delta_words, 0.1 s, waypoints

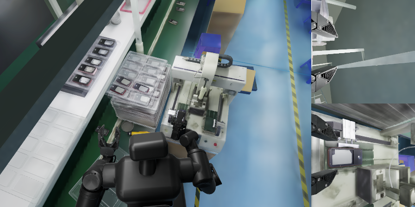R 177 1238 563, 20 70 68, 96 0 -29, 67. L -258 866 357, 13 -64 76, 99 9 -10, 68. Camera 1350, -1 87 50, 100 1 0

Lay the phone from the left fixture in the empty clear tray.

R right 1 down 15 away 8 tipaway 0 L down 1 tipnear 1 close 1
